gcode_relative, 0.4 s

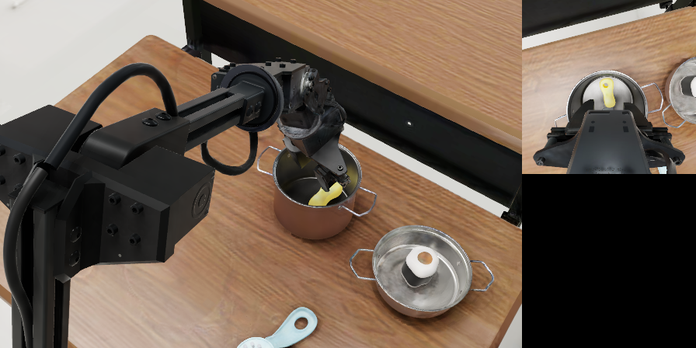R 408 54 78, 30 -9 -95, -25 -97 1, 32. Camera 24 -156 613, 50 37 -78, 60 -80 0

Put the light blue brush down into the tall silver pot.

G91 G1 X-32.7 Y-14.5 Z13.2 A1.4 B6.9 C1.0 S31.8
